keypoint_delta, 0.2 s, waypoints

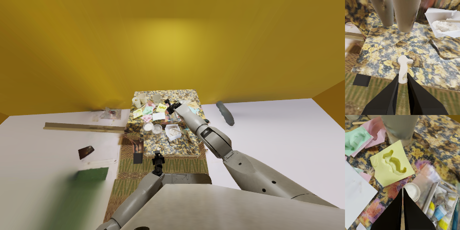R -40 812 585, -44 78 44, 70 0 72, 3. L -128 951 182, -12 62 78, 99 1 14, 19. Base. Camera 969, 0 84 54, 100 0 0

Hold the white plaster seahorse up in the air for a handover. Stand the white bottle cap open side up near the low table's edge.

R496492498504501501497501494 L502491500494500500506500501 B500500500
